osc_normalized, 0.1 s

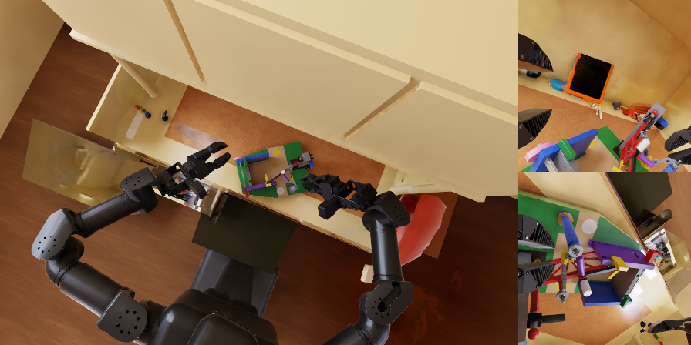R 555 -92 145, 1 69 -73, 61 57 55, 17. L 545 228 199, 81 -53 -27, -49 -33 -81, 45. Camera 413 46 1126, 11 4 -99, 38 -93 0

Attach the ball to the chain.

[0.000, 0.000, 0.000, 0.000, 0.000, 0.000, 0.63, -0.007, 0.031, 0.001, -0.023, 0.007, 0.008, 0.04]
